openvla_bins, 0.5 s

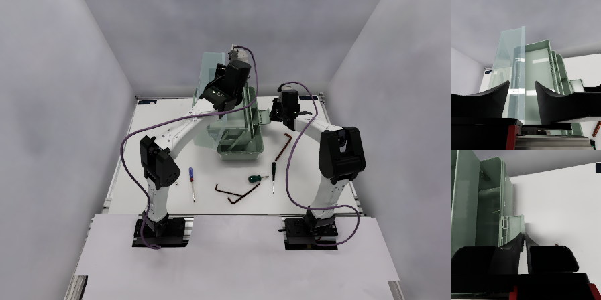R 231 -179 949, -14 -40 90, 98 6 18, 8. L -1 -265 752, -9 -68 72, 97 11 23, 60. Camera 854, -2 -51 -86

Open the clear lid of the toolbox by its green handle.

128 128 128 128 128 128 0 127 129 133 128 128 128 189
